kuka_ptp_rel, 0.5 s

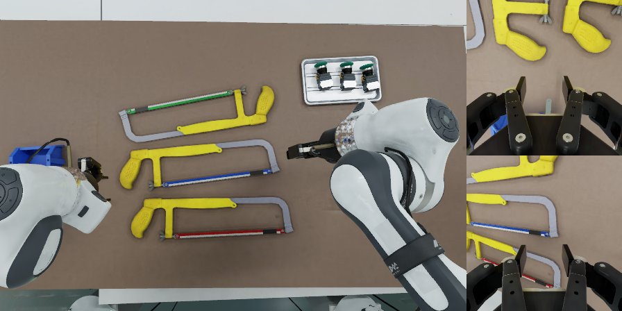R joints 20 -3 -5 -126 28 125 -6, 490 -191 155, -5 40 -91, 10 -91 -41, 50. L joints -20 -20 -5 -141 -2 121 65, 408 285 155, 0 1 -100, -99 -12 0, 51. Camera 421 -15 889, 9 -2 -100, -1 -100 2

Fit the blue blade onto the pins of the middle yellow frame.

R: GRIP(49.7)
L: PTP_REL {A1 0.44, A2 0.01, A3 -0.38, A4 0.03, A5 -0.22, A6 -0.01, A7 0.20}
L: GRIP(50.0)
